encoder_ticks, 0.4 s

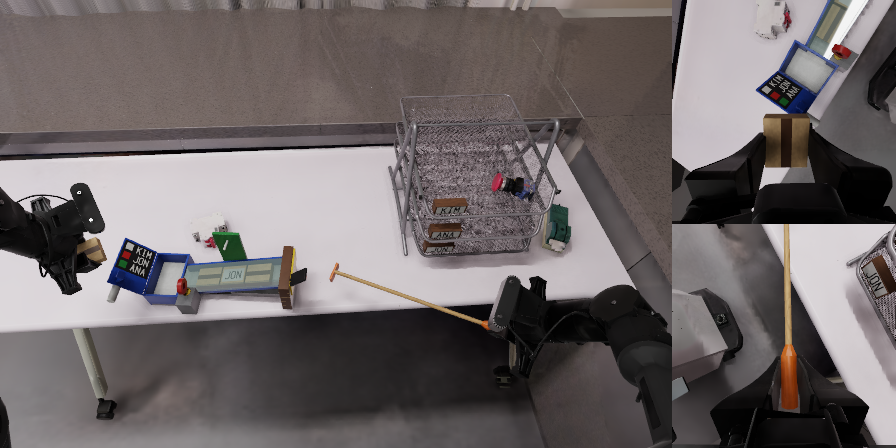R joints -27 72 -40 33 58 -110, 240 -298 118, 30 34 -89, 89 -43 13, 16. L joints 17 93 -80 -8 64 85, 362 397 201, 33 1 -95, -85 -44 -30, 42. Camera 7 -2 773, 57 -4 -82, -4 -100 1
1738,2872,1591,2427,2710,794,16,2245,3107,1134,1956,2779,3013,42

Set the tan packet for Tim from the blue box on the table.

1738,2872,1591,2427,2710,794,0,2360,3306,1024,1959,2765,2831,36
